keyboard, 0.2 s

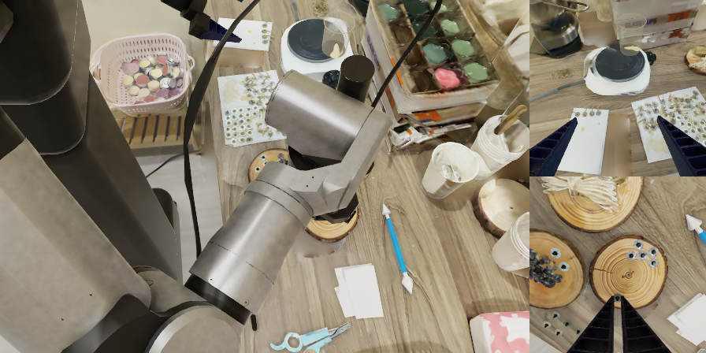R 85 652 274, 8 99 12, 80 1 -60, 11. L -47 569 637, 83 56 -1, -2 2 -100, 103. Camera 682, 0 88 47, 100 0 0

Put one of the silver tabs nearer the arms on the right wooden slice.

R> f4 x6
